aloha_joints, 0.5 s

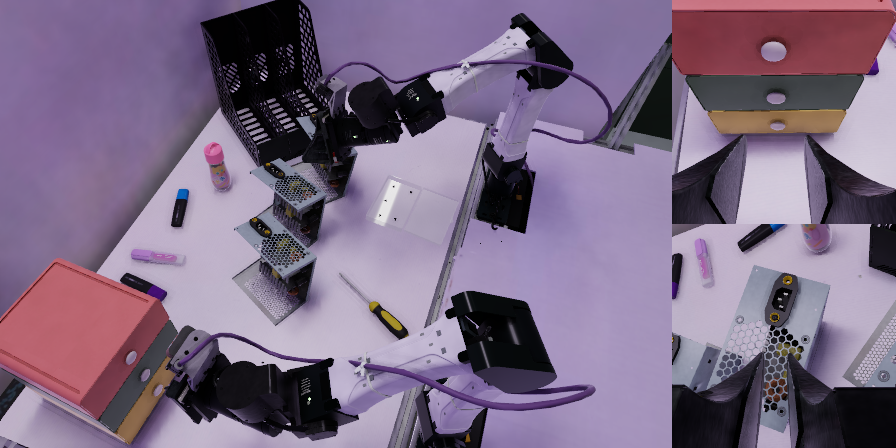R joints 40 88 66 -4 33 37, 395 -71 211, 93 6 -37, -7 -94 -34, 15. L joints 27 79 44 23 31 6, 404 421 201, 98 -7 -18, -7 -100 0, 38. Camera 84 595 942, 21 -57 -80, -94 -35 0
[0.478, 1.377, 0.764, 0.399, 0.548, 0.104, 0.46, 0.696, 1.541, 1.149, -0.067, 0.578, 0.640, 0.18]

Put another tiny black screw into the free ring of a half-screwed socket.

[0.478, 1.377, 0.764, 0.399, 0.548, 0.104, 0.46, 0.637, 1.471, 1.260, -0.878, 0.280, 1.325, 0.17]
